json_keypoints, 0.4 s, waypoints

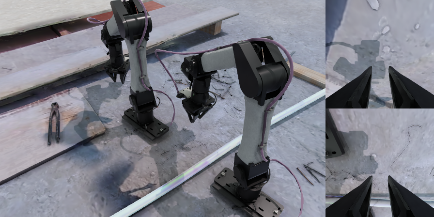R 112 69 71, 3 7 -100, 99 -16 2, 32. L 81 497 50, 3 6 -100, 49 -87 -4, 35. Camera -478 -351 713, 54 54 -64, 71 -71 0
{"right": {"points": [108.3, 60.7, 191.0, 85.8, 72.9, 70.9, 137.3, 64.6, 71.7]}, "left": {"points": [77.3, 489.7, 169.9, 93.9, 473.3, 49.0, 67.1, 520.8, 51.2]}}

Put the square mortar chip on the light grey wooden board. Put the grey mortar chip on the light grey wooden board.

{"right": {"points": [96.5, 99.3, 157.9, 72.6, 110.3, 37.8, 125.1, 101.2, 38.4]}, "left": {"points": [109.8, 499.7, 149.5, 126.6, 483.1, 28.8, 99.7, 529.8, 30.7]}}
